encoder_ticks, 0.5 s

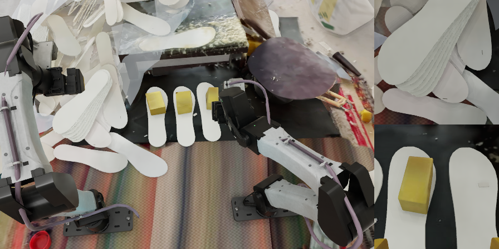R joints 27 57 30 -13 22 17, 295 -169 148, 80 -2 -59, -1 -100 1, 59. L joints 14 77 97 -83 7 10, 277 296 312, 46 -1 -89, 3 -100 2, 94. Camera -202 -1 893, 50 -4 -86, -9 -100 -1
2351,2698,2394,1898,2304,2239,59,2206,2926,3152,1101,2130,2166,94

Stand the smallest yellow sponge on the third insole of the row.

done
